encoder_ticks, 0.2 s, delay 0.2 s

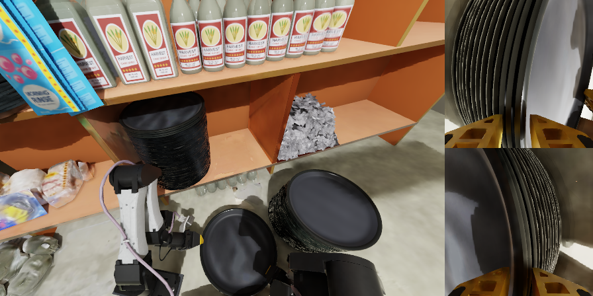R joints 81 126 8 56 24 105, 100 -99 112, 47 37 -80, -36 -75 -56, 16. L joints 9 137 13 42 53 -3, 168 206 109, 21 -77 -60, 4 -61 79, 19. Camera -6 18 865, 70 17 -69, 15 -98 -8
2971,3478,2144,2681,2327,3244,16,2155,3610,2194,2530,2649,2014,19

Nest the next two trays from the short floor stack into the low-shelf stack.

2972,3399,2156,2639,2348,3254,10,2144,3553,2185,2453,2732,2028,13
